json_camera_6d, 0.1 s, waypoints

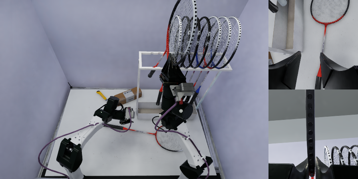R 138 -122 578, 5 -93 -36, 99 1 10, 7. L -9 187 1016, 89 20 40, -4 92 -38, 38. Camera 1129, 2 -62 -78
{"right": {"position": [0.138, -0.122, 0.578], "rotation": [0.089, 0.364, -0.927, 0.995, 0.014, 0.101], "gripper": 0.007}, "left": {"position": [-0.009, 0.187, 1.016], "rotation": [0.445, -0.328, -0.833, -0.040, 0.922, -0.384], "gripper": 0.038}}

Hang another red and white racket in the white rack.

{"right": {"position": [0.128, -0.128, 0.634], "rotation": [0.074, 0.240, -0.968, 0.997, 0.017, 0.081], "gripper": 0.000}, "left": {"position": [-0.009, 0.208, 1.051], "rotation": [0.494, -0.321, -0.808, -0.072, 0.911, -0.406], "gripper": 0.038}}
